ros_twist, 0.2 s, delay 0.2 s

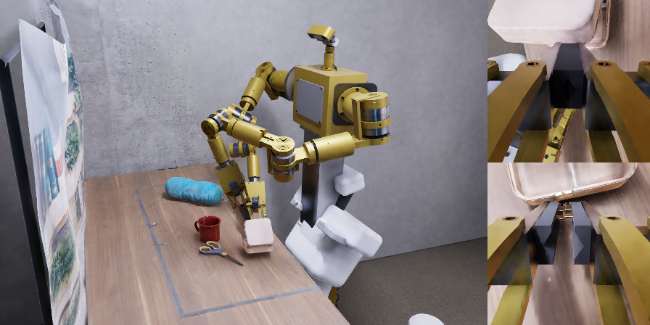R 358 239 24, 16 58 -80, 94 -34 -6, 10. L 411 263 140, -34 6 -94, 93 -16 -35, 0. Camera 936 1677 907, -32 -88 -34, -94 34 0

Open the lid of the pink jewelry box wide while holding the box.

right_twist: {linear: {x: 0.000, y: 0.000, z: 0.000}, angular: {x: 0.00, y: 0.00, z: 0.00}}
right_gripper: {position: 0.000}
left_twist: {linear: {x: 0.007, y: 0.050, z: 0.027}, angular: {x: 0.00, y: 0.00, z: 0.00}}
left_gripper: {position: 0.000}
